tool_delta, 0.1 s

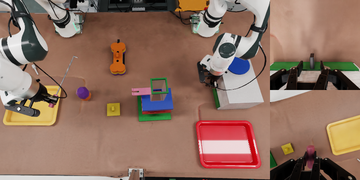R -404 732 223, 0 100 0, -97 0 26, 22. L 451 968 416, 17 98 1, -3 -1 100, 50. Camera 1039, -2 93 35, 100 2 0

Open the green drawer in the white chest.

R499502502500500500478 L500500500500500500499
